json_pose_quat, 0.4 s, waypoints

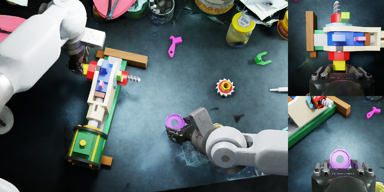R 361 -128 73, 48 22 -85, 31 -95 -7, 55. L 577 103 127, -3 -1 -100, -89 45 2, 33. Camera 91 33 1278, 30 -7 -95, -23 -97 0
{"right": {"position": [0.361, -0.128, 0.073], "rotation": [0.078, -0.951, -0.143, -0.263], "gripper": 0.055}, "left": {"position": [0.577, 0.103, 0.127], "rotation": [0.014, 0.524, -0.852, -0.002], "gripper": 0.033}}

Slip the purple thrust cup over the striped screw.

{"right": {"position": [0.396, -0.120, 0.083], "rotation": [0.236, -0.923, -0.013, -0.304], "gripper": 0.013}, "left": {"gripper": 0.000}}
